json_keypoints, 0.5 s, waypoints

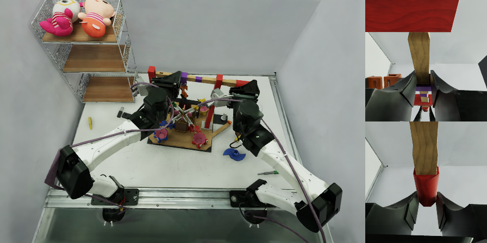R 344 -238 376, 99 -13 0, 0 0 100, 30. L 385 43 375, 99 -12 0, 0 0 100, 25. Camera -160 31 953, 51 -2 -86, 1 -100 3
{"right": {"points": [225.1, -222.1, 375.3, 344.1, -237.9, 350.7, 344.1, -237.7, 400.5]}, "left": {"points": [265.4, 57.2, 375.7, 384.6, 42.8, 398.1, 384.5, 42.6, 352.7]}}

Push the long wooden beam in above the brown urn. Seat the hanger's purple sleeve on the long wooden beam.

{"right": {"points": [226.6, -211.1, 376.0, 345.6, -226.9, 366.4, 345.5, -227.0, 386.4]}, "left": {"points": [265.4, 57.2, 375.9, 384.6, 42.8, 397.9, 384.5, 42.6, 353.4]}}
